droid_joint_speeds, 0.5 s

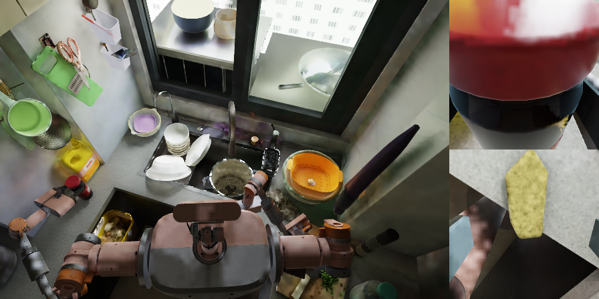R joints 124 -92 -122 -111 26 139 34, 253 -154 284, -2 0 -100, 25 -97 0, 78. L joints -69 -61 43 -99 -99 68 67, 418 670 334, 85 -41 -31, -43 -90 1, 67. Camera -173 -20 1507, 56 -4 -83, -4 -100 2

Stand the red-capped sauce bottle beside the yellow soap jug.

[0.01, 0.01, -0.01, 0.00, 0.02, 0.00, 0.02, 0.00, -0.01, -0.01, 0.01, 0.03, 0.00, 0.00, 0.03, 0.36]
